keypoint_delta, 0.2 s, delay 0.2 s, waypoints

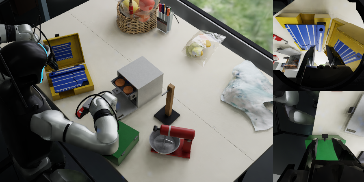R -114 1116 767, -14 99 10, 55 0 84, 39. L -337 1111 1079, 34 93 13, -35 0 94, 30. Camera 1200, 0 76 65, 100 0 0

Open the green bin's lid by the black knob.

R499518503502500502497500495 L501500500499500497496501506
